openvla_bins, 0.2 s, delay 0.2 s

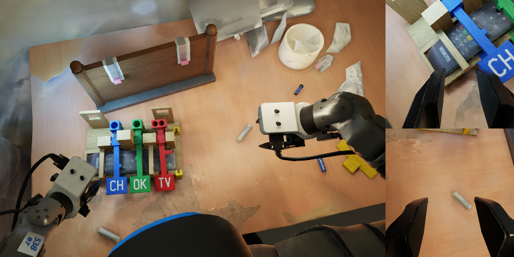R 138 9 572, -56 22 80, -7 -97 22, 44. L -216 105 610, 19 -28 94, 83 55 0, 30. Camera 687, 0 -34 -94

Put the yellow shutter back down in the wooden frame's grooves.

140 129 127 137 135 123 142 126 130 127 124 129 140 95
